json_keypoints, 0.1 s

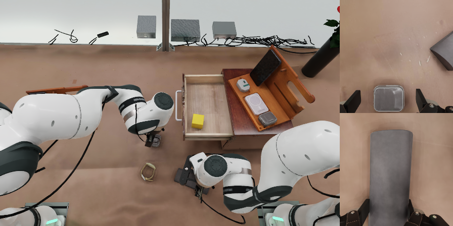R 158 -154 11, 0 1 -100, 94 -35 0, 63. L 377 75 69, 4 22 -98, 98 -22 -1, 88. Camera 14 7 1021, 45 -3 -89, -1 -100 2
{"right": {"points": [157.6, -154.3, 131.0, 118.8, -139.1, 11.0, 196.9, -168.1, 11.0]}, "left": {"points": [371.9, 49.4, 185.8, 429.7, 63.6, 68.4, 323.9, 86.9, 69.1]}}

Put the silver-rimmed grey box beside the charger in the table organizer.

{"right": {"points": [156.8, -155.4, 129.0, 136.2, -147.8, 9.0, 177.5, -163.1, 9.0]}, "left": {"points": [363.9, 38.2, 178.1, 421.9, 51.3, 60.5, 316.1, 75.1, 61.1]}}
